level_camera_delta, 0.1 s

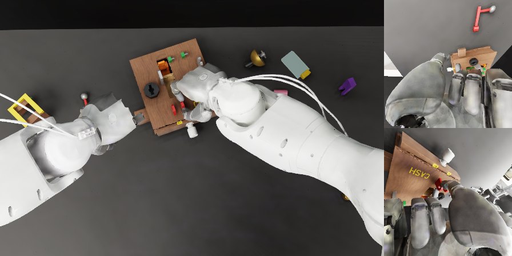R -21 948 275, -24 97 -7, 29 0 -96, 15, tips -46 -80 192, -43 -103 192, -23 -75 100, -5 -78 94, 15 -85 83. L -149 890 204, -11 98 16, 63 -5 78, 29, tips -42 78 196, -41 116 195, -17 77 102, 2 78 96, 21 80 84. Camera 1026, 0 97 23, 100 0 0

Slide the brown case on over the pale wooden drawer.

R495500488500506501485t500500500i500501500 L500500500500500500502t500501500i500500500m500500500l500500500
